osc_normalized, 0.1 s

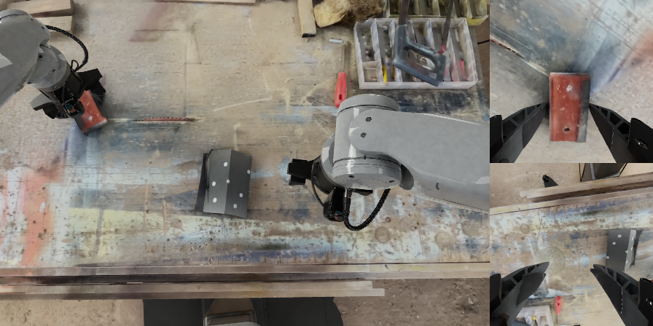R 278 -194 152, 0 0 -100, 22 98 0, 78. L 519 297 16, 0 -1 -100, -44 90 -1, 66. Camera 150 -29 839, 25 -3 -97, -8 -100 2

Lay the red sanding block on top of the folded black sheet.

[0.000, 0.000, 0.000, 0.000, 0.000, 0.000, -1.00, 0.000, 0.000, 0.000, 0.000, 0.000, 0.000, 0.37]
